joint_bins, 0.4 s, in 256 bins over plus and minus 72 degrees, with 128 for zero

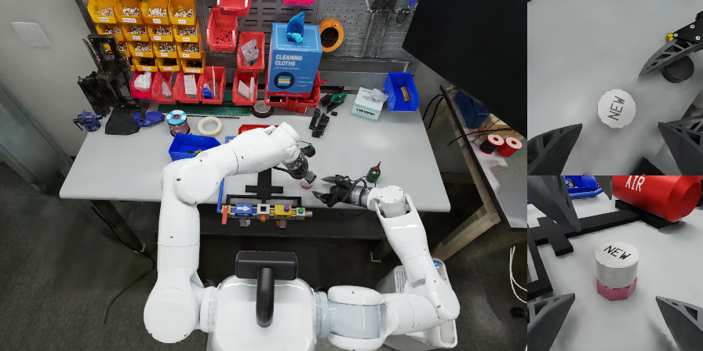R joints 111 30 -112 -89 41 18 51, 516 -191 40, 48 74 -47, 84 -54 0, 66. L joints -33 -89 41 -70 -135 46 -4, 527 -128 92, 27 -33 -91, -77 -64 1, 65. Camera -143 2 1061, 56 2 -83, 5 -100 1

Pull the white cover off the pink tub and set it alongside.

135 132 124 131 122 132 132 218 130 126 129 130 128 127 128 218
